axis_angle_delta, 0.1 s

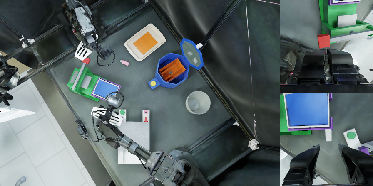R -133 -5 119, 21 36 -91, 55 -81 -19, 42. L -80 272 219, -30 -2 -95, -83 -49 27, 0. Camera -63 -163 1283, 10 12 -99, 83 -56 1

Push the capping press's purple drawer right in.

right rotation: 0.40 0.42 -0.81 0.1; gripper: 4.1
left position: -0.4 -0.3 -1.0; rotation: 0.16 -0.80 -0.58 0.8
